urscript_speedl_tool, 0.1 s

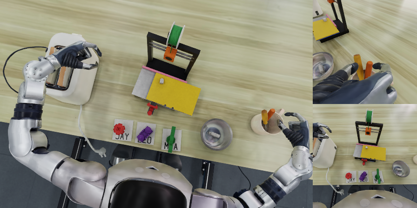R 433 657 67, -50 49 71, 82 1 57, 27, tips -4 76 134, -2 117 133, -11 81 86, -26 81 86, -39 85 77. L -168 574 232, 85 48 -24, 27 1 96, 30, tips 2 75 134, 1 120 134, 12 82 88, 27 82 88, 40 86 80. Camera 819, 2 98 17, 100 -2 0

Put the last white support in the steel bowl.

speedl(in_tool([0.057, -0.006, -0.087, 0.00, 0.00, 0.00]), a=5) # right
rq_move(167) # right
set_thumb([0.000, 0.000, 0.000]) # right
set_index([0.000, 0.000, 0.000]) # right
set_middle([0.000, 0.000, 0.000]) # right
set_ring([0.000, 0.000, 0.000]) # right
set_little([0.000, 0.000, 0.000]) # right
speedl(in_tool([0.000, 0.000, 0.000, 0.00, 0.00, 0.00]), a=5) # left
rq_move(162) # left
set_thumb([-0.003, -0.009, 0.003]) # left
set_index([0.000, 0.000, 0.000]) # left
set_middle([0.000, 0.000, 0.000]) # left
set_ring([0.000, 0.000, 0.000]) # left
set_little([0.000, 0.000, 0.000]) # left
